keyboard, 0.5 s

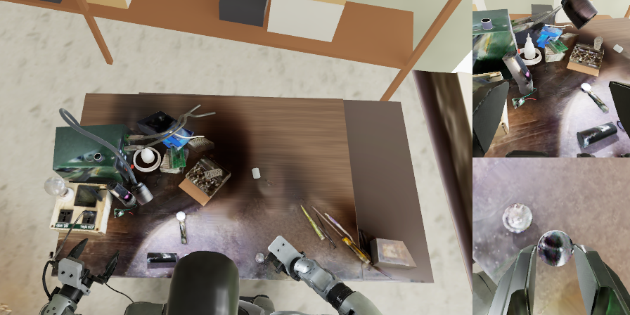R 137 1106 165, -40 84 38, 70 1 72, 28. L -317 927 154, 35 27 90, 93 -5 -35, 82. Camera 1145, 1 92 40, 100 -2 0

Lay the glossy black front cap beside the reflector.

R> f16 s1 x11
